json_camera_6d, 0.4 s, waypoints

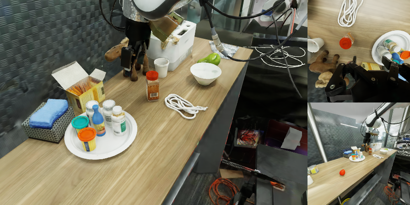R -59 -104 722, -13 74 66, -38 58 -72, 74. Camera 531, 0 -78 -62
{"arm": {"position": [-0.059, -0.104, 0.722], "rotation": [0.916, 0.344, -0.205, -0.379, 0.578, -0.723], "gripper": 0.074}}

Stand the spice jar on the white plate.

{"arm": {"position": [-0.010, -0.130, 0.774], "rotation": [0.918, 0.357, -0.173, -0.364, 0.584, -0.726], "gripper": 0.074}}
